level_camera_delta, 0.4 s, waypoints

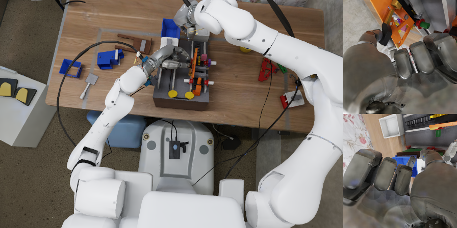R 66 735 463, 35 94 4, 40 -11 -91, 14, tips -57 -149 233, -55 -170 234, -29 -143 139, -8 -144 134, 11 -149 126. L 73 791 373, 84 50 -19, -2 39 92, 9, tips -59 157 217, -59 175 218, -33 153 124, -12 156 120, 8 161 112. Camera 1037, 0 98 20, 100 0 0

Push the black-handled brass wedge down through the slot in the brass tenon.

R499500500502499498502t500499500i500500500l500500500 L502504502500500500491t500500500i500500500r500500500
